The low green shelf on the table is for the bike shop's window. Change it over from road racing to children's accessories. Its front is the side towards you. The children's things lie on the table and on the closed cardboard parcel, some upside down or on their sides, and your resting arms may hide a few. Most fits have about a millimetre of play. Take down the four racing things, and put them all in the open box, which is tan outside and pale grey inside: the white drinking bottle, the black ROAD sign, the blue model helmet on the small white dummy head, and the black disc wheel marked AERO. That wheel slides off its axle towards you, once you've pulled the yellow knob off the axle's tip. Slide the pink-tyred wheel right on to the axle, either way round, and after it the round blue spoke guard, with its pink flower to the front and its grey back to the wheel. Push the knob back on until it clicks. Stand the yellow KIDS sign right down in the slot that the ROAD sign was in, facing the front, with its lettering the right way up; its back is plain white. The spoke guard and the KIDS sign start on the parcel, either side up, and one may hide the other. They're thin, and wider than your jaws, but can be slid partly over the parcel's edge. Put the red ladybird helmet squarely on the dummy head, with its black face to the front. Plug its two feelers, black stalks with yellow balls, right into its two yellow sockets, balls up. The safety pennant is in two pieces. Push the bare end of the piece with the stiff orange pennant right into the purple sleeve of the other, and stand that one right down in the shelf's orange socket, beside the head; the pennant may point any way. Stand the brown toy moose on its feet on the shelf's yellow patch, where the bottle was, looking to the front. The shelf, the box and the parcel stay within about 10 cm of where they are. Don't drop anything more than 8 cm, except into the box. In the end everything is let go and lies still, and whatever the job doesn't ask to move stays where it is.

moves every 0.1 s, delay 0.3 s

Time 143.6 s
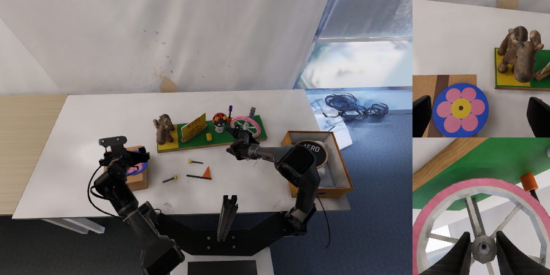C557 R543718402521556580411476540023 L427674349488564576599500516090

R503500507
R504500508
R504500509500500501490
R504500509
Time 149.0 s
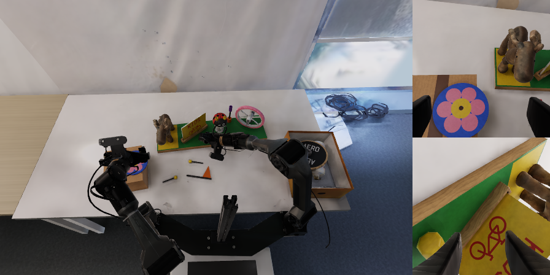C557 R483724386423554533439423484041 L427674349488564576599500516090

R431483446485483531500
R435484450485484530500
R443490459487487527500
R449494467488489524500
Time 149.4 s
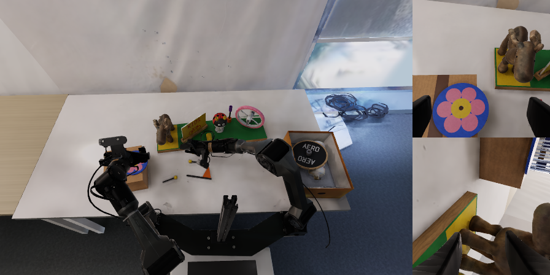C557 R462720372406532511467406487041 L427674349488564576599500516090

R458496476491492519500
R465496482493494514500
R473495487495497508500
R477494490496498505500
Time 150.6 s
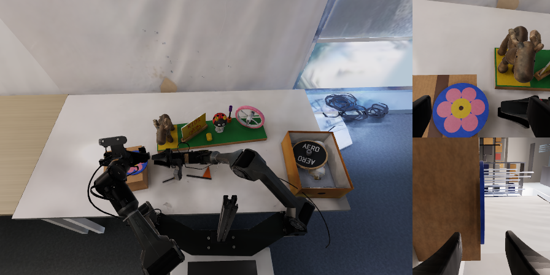C557 R436718359400500494500400498041 L427674349488564576599500516090

R498500496
R499500498
hold
hold
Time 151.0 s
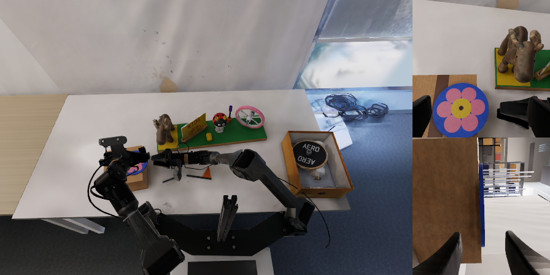C557 R435718358400500494500400500041 L427674349488564576599500516090

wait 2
R494500500
R487500500
R481499500
R478499499
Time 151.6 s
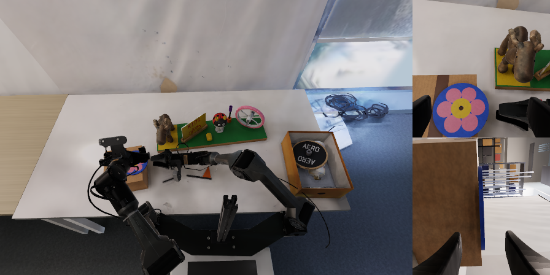C557 R434718358400500494500400500041 L427674349488564576599500516090

R481500498
R485500499
R489501499
R491501499
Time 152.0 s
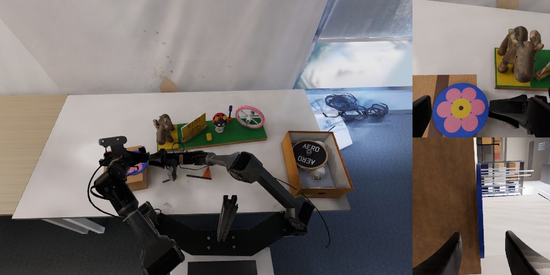C557 R427717358400499494501400501041 L427674349488564576599500516090

R495501500
R497501499
R499501499501499500460
R499501499501499500460
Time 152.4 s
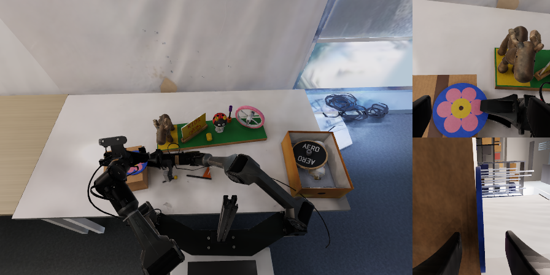C557 R425718358400499494501400501041 L427674349488564576599500516090

R499500498501499500474
R499500498501499500494
hold
hold
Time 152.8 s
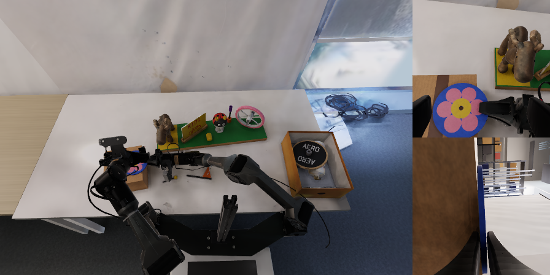C557 R424718358400499494501400501004 L427674349488564576599500516090

hold
hold
hold
hold
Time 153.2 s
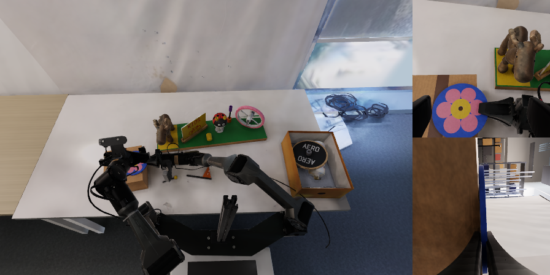C557 R424718358400500494500400500004 L427674349488564576599500516090

hold
R505489501
R510479502
R518462503494504501497
R525449506489507502497
R535438511478512503497
R541434515471516505497
R545441518466518506497
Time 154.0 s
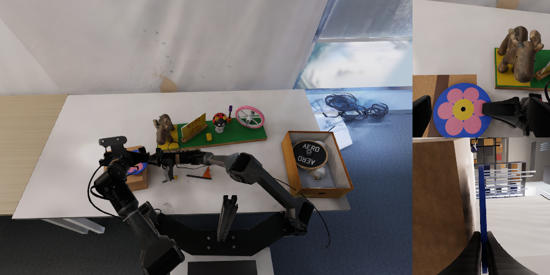C557 R429707357400500497500400508004 L427674349488564576599500516090

R546449520464518507497
R546463520463518507497
R546473519462517507497
R545482518462517507497
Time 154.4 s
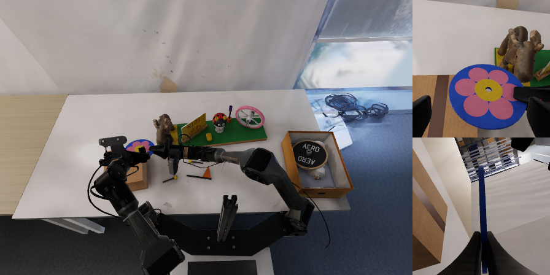C557 R442687361401496516511410542004 L427674349488564576599500516090

R544487517463517507497
R543491516463516508497
R543494515463516508497
R542497514463516509497
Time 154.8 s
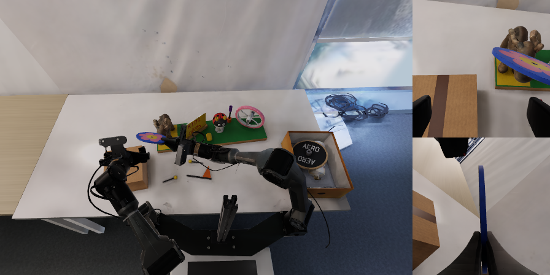C557 R454681366406499534525432569004 L427674349488564576599500516090

R542500513463516509497
R541502512463516509497
R541504512463516509497
R541505511464516509497
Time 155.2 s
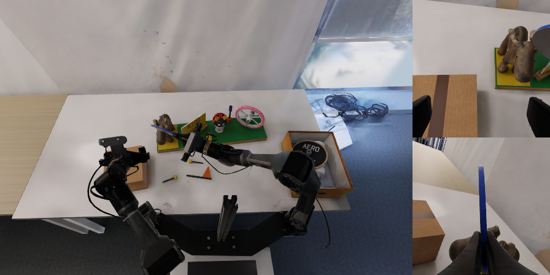C557 R467678370413508549544468584004 L427674349488564576599500516090

R541506511464516509497
R540507510464517509497
R540508510464517509497
R540509509465518509497
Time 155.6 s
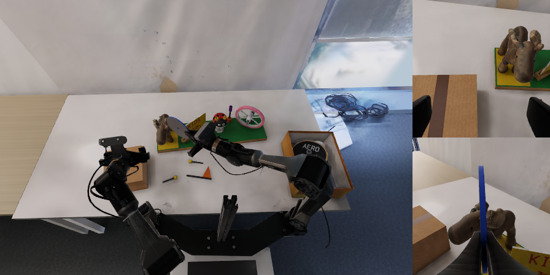C557 R480679375422524558562512577004 L427674349488564576599500516090

R539510509466519509497
R538510509467520509497
R538510509467521509497
R537507509469523510497
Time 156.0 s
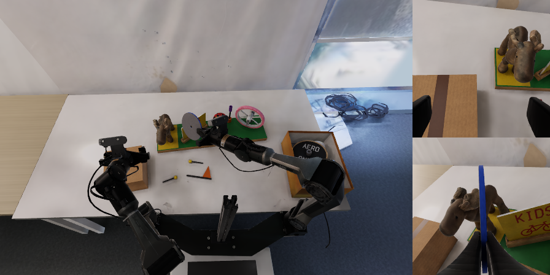C557 R493683379432541561573546551004 L427674349488564576599500516090

R536506509470524510497
R536507509471524510497
R536508509472524510497
R534509509472524511497
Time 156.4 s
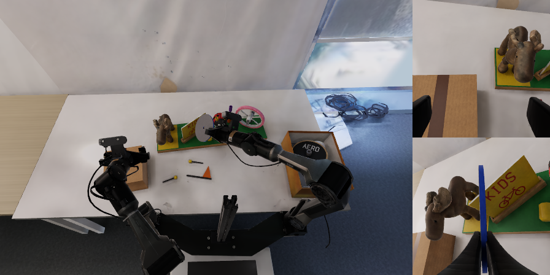C557 R503686381442555560575564514004 L427674349488564576599500516090

R533510508472524513497
R533511508473524514497
R532513508473524515497
R531515508473524516497
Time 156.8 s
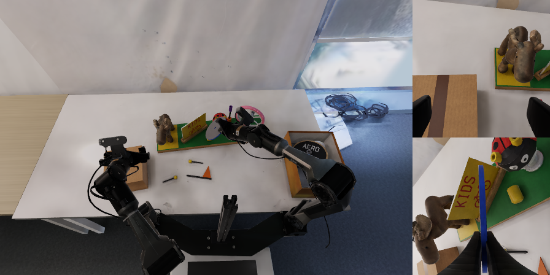C557 R515690384451568555565570471004 L427674349488564576599500516090

R530517508473524516497
R529519508473524517497
R529519508473524518497
R529519508474524519497
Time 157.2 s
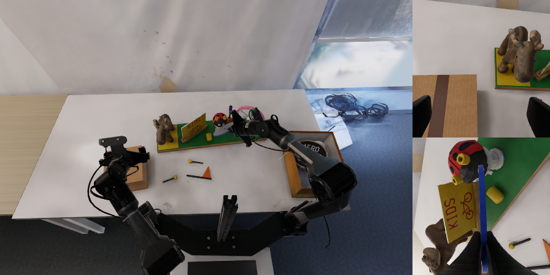C557 R526695387454575547539565435004 L427674349488564576599500516090

R528519508474523520497
R528519509474523521497
R528520508474523521497
R527519510475522521497
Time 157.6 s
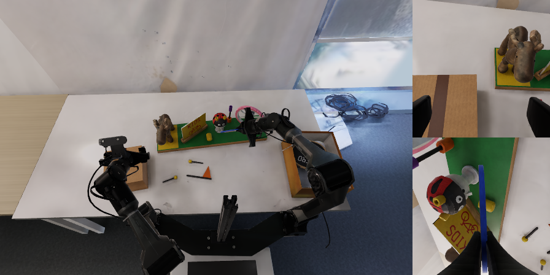C557 R537701391449578538500543410004 L427674349488564576599500516090

R527517513476521521497
R524514515480517519497
R521510516484514516497
R515505515490508511497
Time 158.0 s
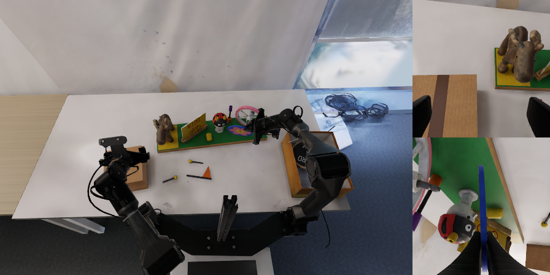C557 R546707395442575532468515406004 L427674349488564576599500516090

R511502514494504506497
R507500510497501503497
R504500507
R503501502
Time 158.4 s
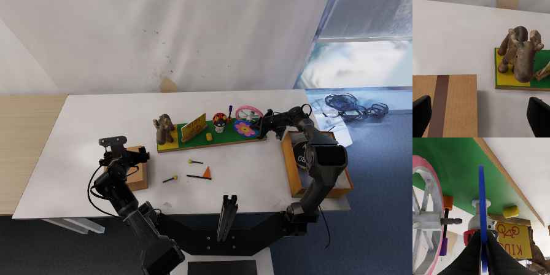C557 R551709401437572531457501410004 L427674349488564576599500516090

R502502499
R501502497
R501502497
R501502497
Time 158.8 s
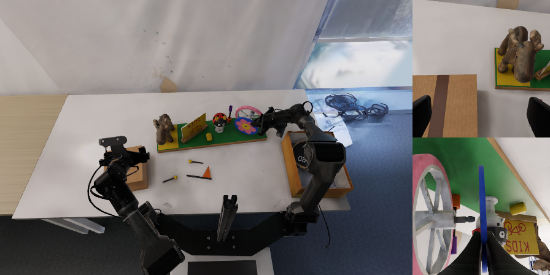C557 R552709403437571531457500410004 L427674349488564576599500516090

R501502498
R501501498
hold
hold
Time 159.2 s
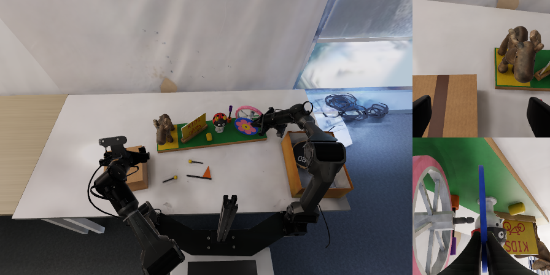C557 R552709402436571530457499410004 L427674349488564576599500516090

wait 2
R499499502501501500497
R499497505502501500497
R499497505
R499497506503502500497
R500498506503502500497
R500498507503502500497
R500498506502502500497
R501498506502502500497
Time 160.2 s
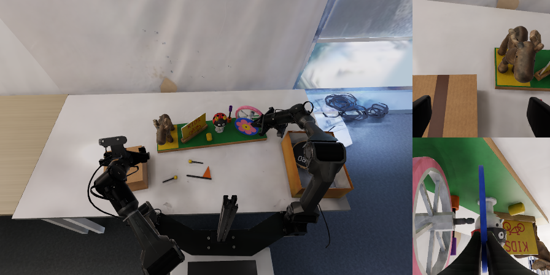C557 R552709403437571531457500410004 L427674349488564576599500516090

R501497507502503500497
R502498509503503499497
R503498511504504499497
R503498512504504498497
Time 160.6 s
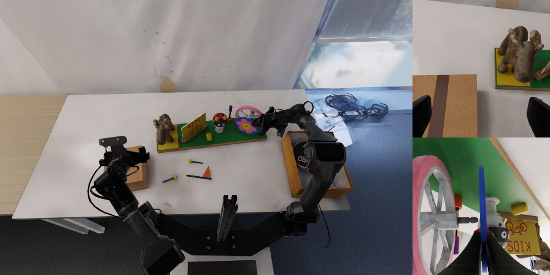C557 R553709404437571532456501410004 L427674349488564576599500516090

R503498513503503499497
R505498515502502500497
R507497517501501500497
R508497516
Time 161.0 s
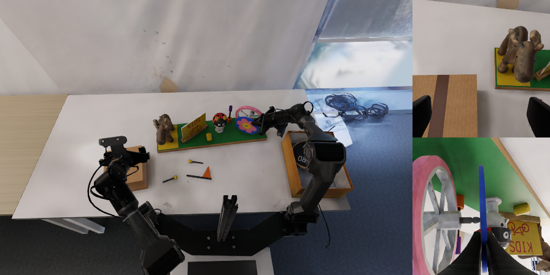C557 R552709404437571532456502410004 L427674349488564576599500516090

R510496517501502499497
R511496519501502500497
R512496521501502500497
R512496521503503499497
